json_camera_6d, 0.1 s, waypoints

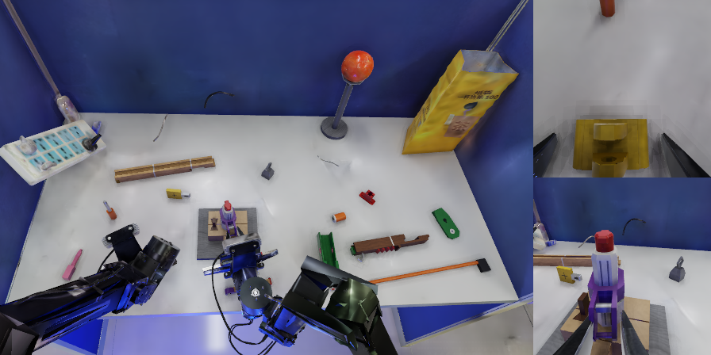R -79 129 835, -32 -77 55, 95 -22 24, 20. L -303 196 838, -40 -3 92, 84 -42 35, 86. Camera 853, 8 -54 -84
{"right": {"position": [-0.079, 0.129, 0.835], "rotation": [0.069, -0.597, -0.799, 0.946, -0.215, 0.243], "gripper": 0.020}, "left": {"position": [-0.303, 0.196, 0.838], "rotation": [-0.369, -0.909, -0.192, 0.838, -0.415, 0.355], "gripper": 0.086}}

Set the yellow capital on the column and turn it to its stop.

{"right": {"position": [-0.080, 0.129, 0.835], "rotation": [0.076, -0.595, -0.800, 0.945, -0.213, 0.247], "gripper": 0.010}, "left": {"position": [-0.300, 0.197, 0.842], "rotation": [-0.372, -0.910, -0.182, 0.841, -0.413, 0.350], "gripper": 0.049}}
